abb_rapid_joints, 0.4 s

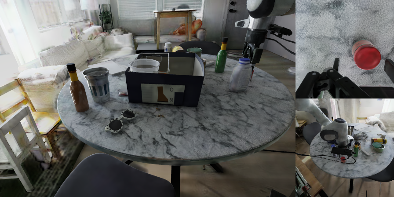R joints -23 16 -10 -136 8 153 -71, 421 -284 61, 2 0 -100, -50 87 -1, 77. Camera 291 577 340, 57 -65 -50, -77 -64 -4
MoveAbsJ [-23.5,16.3,-9.7,-135.9,8.4,153.1,-71.0], vmax, fine, tool0;
g_MoveTo 76.5;

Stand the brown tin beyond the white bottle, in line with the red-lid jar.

MoveAbsJ [-19.0,4.8,-10.7,-130.2,2.2,135.6,-46.4], vmax, fine, tool0;
g_MoveTo 75.9;
